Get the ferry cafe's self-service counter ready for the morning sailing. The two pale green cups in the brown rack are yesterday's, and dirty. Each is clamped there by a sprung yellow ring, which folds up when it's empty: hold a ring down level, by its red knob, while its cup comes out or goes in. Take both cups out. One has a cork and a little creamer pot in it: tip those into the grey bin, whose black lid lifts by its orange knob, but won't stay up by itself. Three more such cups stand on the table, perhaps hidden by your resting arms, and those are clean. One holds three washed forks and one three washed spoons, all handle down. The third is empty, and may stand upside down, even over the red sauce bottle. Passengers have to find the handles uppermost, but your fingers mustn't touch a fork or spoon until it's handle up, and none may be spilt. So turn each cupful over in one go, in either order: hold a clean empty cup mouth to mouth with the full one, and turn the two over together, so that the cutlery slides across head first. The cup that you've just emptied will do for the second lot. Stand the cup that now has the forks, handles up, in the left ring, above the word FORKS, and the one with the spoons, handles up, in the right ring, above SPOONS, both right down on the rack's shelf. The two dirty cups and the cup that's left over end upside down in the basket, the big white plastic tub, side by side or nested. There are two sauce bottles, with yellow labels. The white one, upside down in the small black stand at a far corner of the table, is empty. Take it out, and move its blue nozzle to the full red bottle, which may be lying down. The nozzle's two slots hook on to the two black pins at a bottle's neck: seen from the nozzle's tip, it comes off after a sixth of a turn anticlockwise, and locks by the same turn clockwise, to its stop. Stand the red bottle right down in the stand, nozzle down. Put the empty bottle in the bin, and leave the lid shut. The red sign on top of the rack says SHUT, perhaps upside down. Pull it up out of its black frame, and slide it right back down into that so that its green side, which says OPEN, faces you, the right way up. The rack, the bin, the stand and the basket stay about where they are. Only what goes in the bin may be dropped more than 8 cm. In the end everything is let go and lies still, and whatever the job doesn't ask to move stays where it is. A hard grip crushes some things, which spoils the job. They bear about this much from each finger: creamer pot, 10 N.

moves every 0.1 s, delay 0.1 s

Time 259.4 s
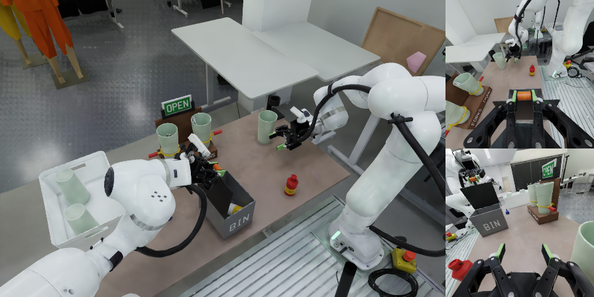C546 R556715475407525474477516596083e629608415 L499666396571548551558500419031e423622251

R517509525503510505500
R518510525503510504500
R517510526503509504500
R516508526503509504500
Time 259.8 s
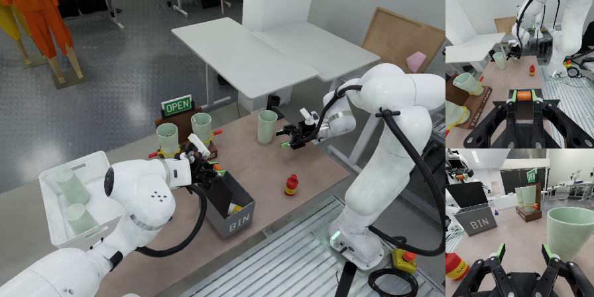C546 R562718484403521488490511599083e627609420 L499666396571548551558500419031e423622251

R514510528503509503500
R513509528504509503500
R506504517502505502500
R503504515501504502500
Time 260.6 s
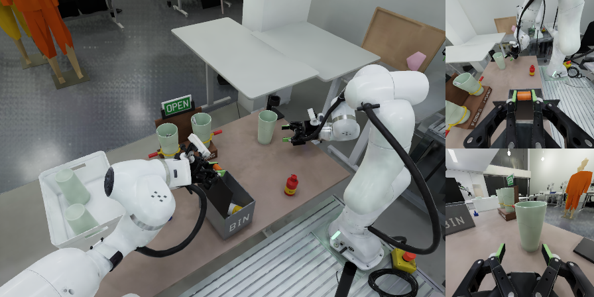C546 R569725502402516509510503599083e622615431 L499666396571548551558500419031e423622251

R492499506501503501500
R491501506501503501500
R492502504501502500500
R494501505501502500500
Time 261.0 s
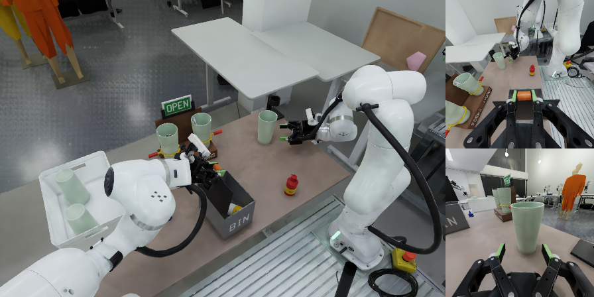C546 R566725504402514513514501599083e621615432 L499666396571548551558500419031e423622251

R494501505501502500500
R493500504500502501500
R495501503
R497501502
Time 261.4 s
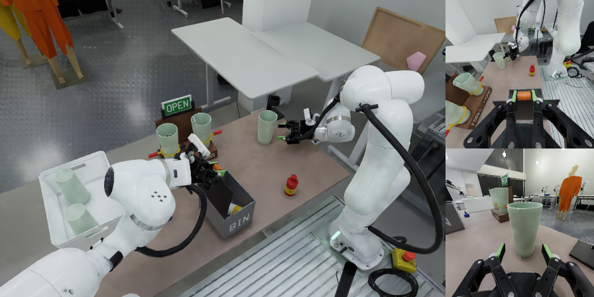C546 R564725506402514516516501599083e620615432 L499666396571548551558500419031e423622251

hold
hold
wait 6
R489500503501501500500
R479501506
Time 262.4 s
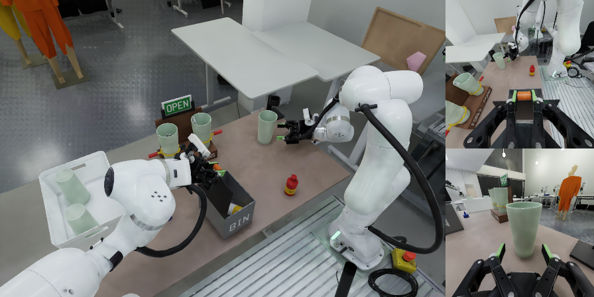C546 R563725507402514516517501599083e619616432 L499666396571548551558500419031e423622251

R482503504
R487502503
R490499503
R485499502
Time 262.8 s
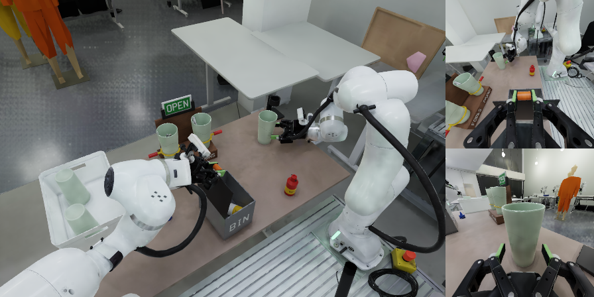C546 R557726508402513517517500599083e617616433 L499666396571548551558500419031e423622251

R486501502
R494501502
R496501502
R495500501
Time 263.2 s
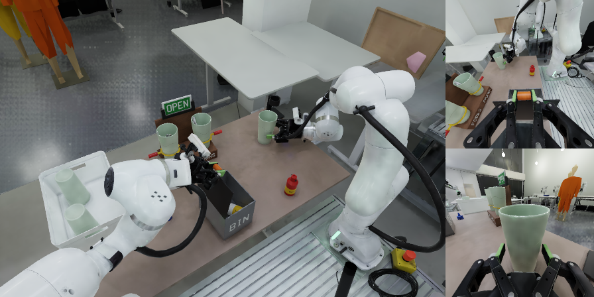C546 R552726509402513517517500599083e615617433 L499666396571548551558500419031e423622251

R492500501
R492501501
R493501502
R495501501
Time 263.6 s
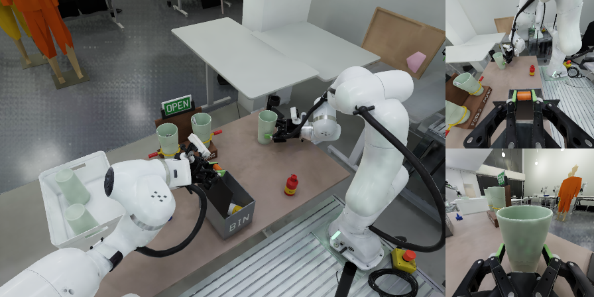C546 R549725509402513517517500599083e614617433 L499666396571548551558500419031e423622251

R498500501
hold
hold
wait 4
R500500499500500500460
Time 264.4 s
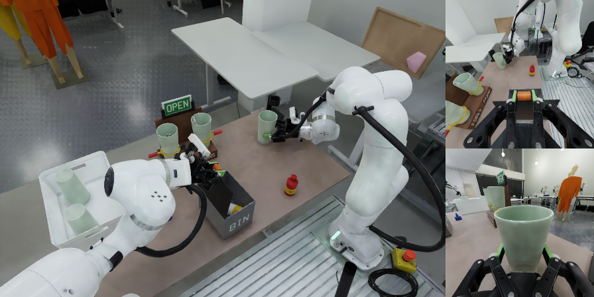C546 R549726510402514517517500599083e614617433 L499666396571548551558500419031e423622251

R500500499500500500460
R500500500500500500460
R500500500500500500460
R500500500500500500460
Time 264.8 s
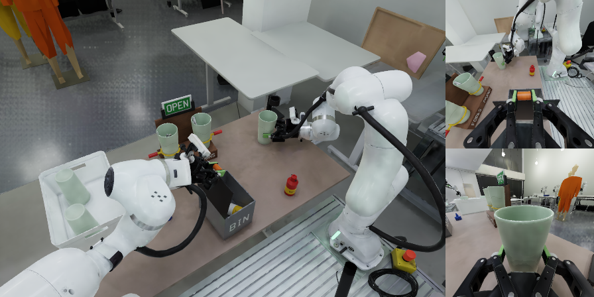C546 R549726510402514517517500599077e614617433 L499666396571548551558500419031e423622251

R500500500500500500460
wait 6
R500492500
R500484500
R500474499
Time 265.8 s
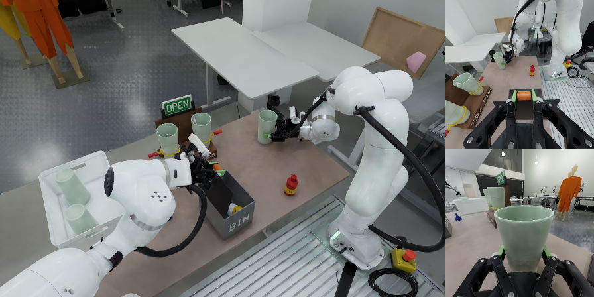C546 R548723510402514517517500598077e615615430 L499666396571548551558500419031e423622251

R501472499
R500484499
R500497499
R500504499
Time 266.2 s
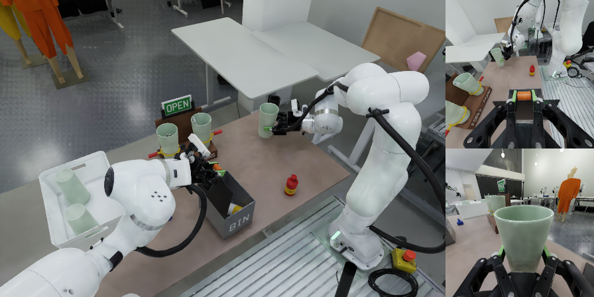C546 R549715510402514517517500598077e620612425 L499666396571548551558500419031e423622251

hold
R500498501
hold
hold
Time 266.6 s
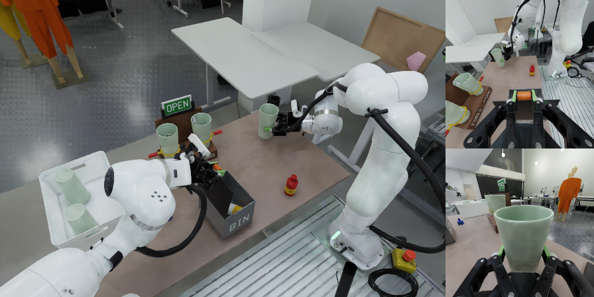C546 R549716509402514517517500599077e619612425 L499666396571548551558500419031e423622251

hold
R498498486495496499490
R496497471490493498490
R497493464489491497490
R498493466490492497490
R497494467490491496490
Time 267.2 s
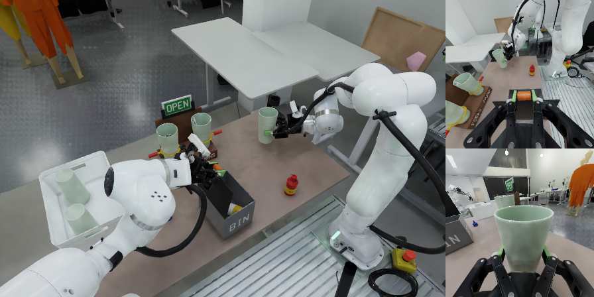C546 R547714498402518505507513599077e623610420 L499666396571548551558500419031e423622251

R496495466490491496490
R496494466490492495490
R498494466490492495490
R498493467490492495490
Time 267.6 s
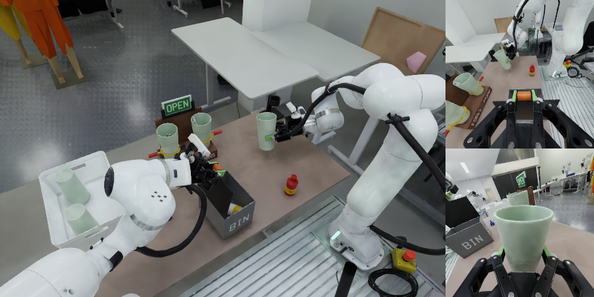C546 R545712484403523489496528596077e627608414 L499666396571548551558500419031e423622251

R497492468491492495490
R497492467491492495490
R497492466491493494490
R498492467492493494490
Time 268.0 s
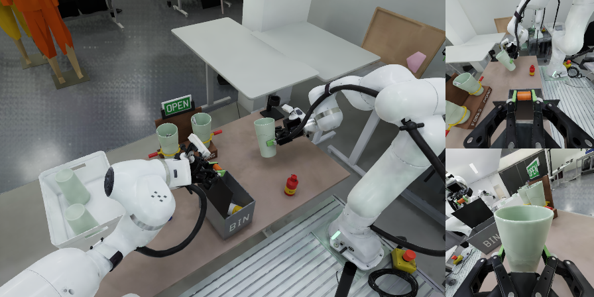C546 R544708468408527472486544589077e633606406 L499666396571548551558500419031e423622251

R497492467492493494490
R497492468492492494490
R497492467493492494490
R498491467493493494490
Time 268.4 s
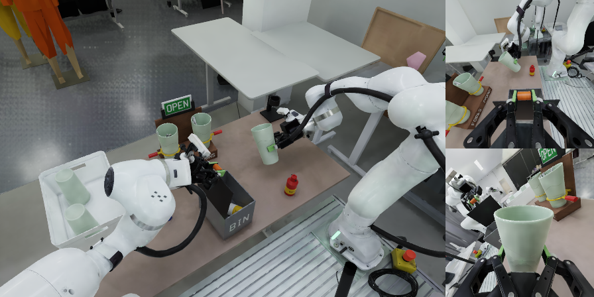C546 R542705456413530460481554582077e637605401 L499666396571548551558500419031e423622251

R498491467493493493490
R498491467493493493490
R497491468493493493490
R497492468494494494490
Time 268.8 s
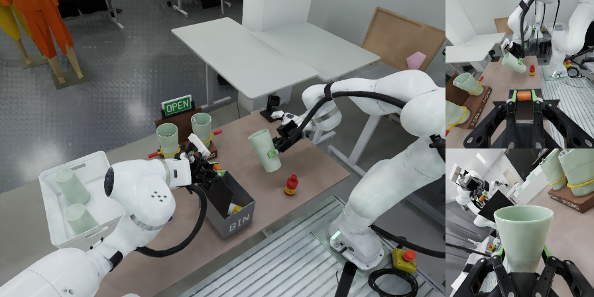C546 R541701440422533447478565572077e641605394 L499666396571548551558500419031e423622251

R497492468494493494490
R497492467494493493490
R497492467494493493490
R497492468495494493490
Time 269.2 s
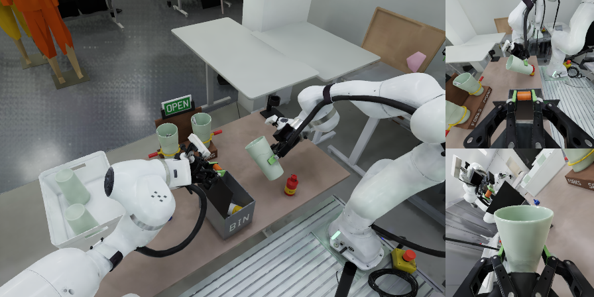C546 R539698427430534437477573565077e644606391 L499666396571548551558500419031e423622251

R498493467495494493490
R497494468496494493490
R497494467496494493490
R497495467496494493490
